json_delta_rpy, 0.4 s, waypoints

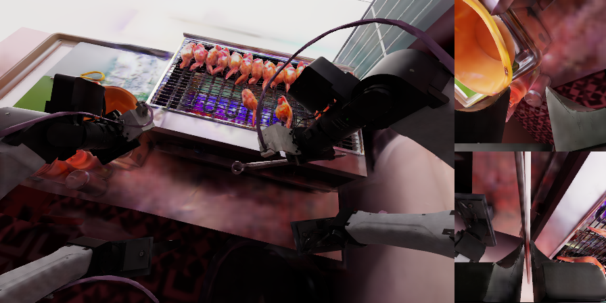R 180 -202 309, -2 17 -99, 100 5 -1, 8. L 291 306 251, 46 1 -89, -79 -45 -41, 52. Camera 32 25 702, 42 -9 -90, -10 -99 5

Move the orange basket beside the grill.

{"right": {"position": {"x": -0.1, "y": 0.1, "z": 0.0}, "rotation": {"roll": 0.1, "pitch": 0.0, "yaw": 0.1}, "grip": 0.00}, "left": {"position": {"x": 30.4, "y": 19.6, "z": 6.5}, "rotation": {"roll": 0.2, "pitch": -0.8, "yaw": -1.5}, "grip": 0.66}}
